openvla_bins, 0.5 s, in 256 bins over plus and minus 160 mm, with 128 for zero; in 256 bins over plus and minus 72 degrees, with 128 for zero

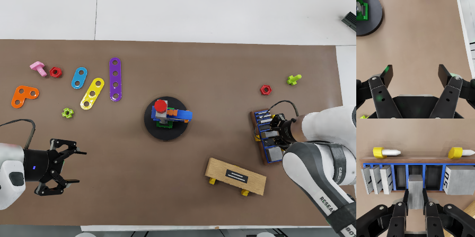R 364 60 693, -6 16 99, 20 97 -14, 23. L -297 148 539, 41 27 87, -15 96 -23, 79. Camera 765, 2 -16 -99

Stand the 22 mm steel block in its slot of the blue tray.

128 128 128 128 128 128 0 128 128 128 128 128 128 231
